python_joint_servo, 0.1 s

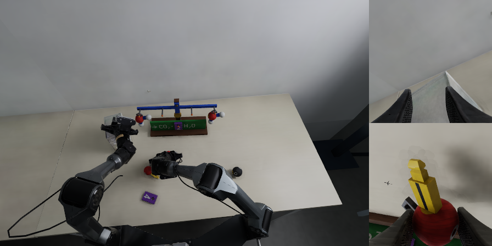R joints 59 133 -94 -44 53 -99, 354 45 43, 57 -14 -81, -1 98 -17, 45. L joints -21 105 -54 -62 -43 78, 478 263 223, 92 31 -24, 11 -80 -59, 35. Camera -87 -25 983, 56 -3 -83, -9 -100 -3
right.servo_j([1.025, 2.322, -1.645, -0.763, 0.930, -1.725])
right.gripper.move(0.045)
left.servo_j([-0.359, 1.824, -0.935, -1.077, -0.744, 1.361])
left.gripper.move(0.035)

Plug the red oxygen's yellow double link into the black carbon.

right.servo_j([0.954, 2.225, -1.518, -0.720, 0.731, -1.732])
right.gripper.move(0.000)
left.servo_j([-0.368, 1.801, -0.860, -0.835, -0.778, 1.314])
left.gripper.move(0.034)
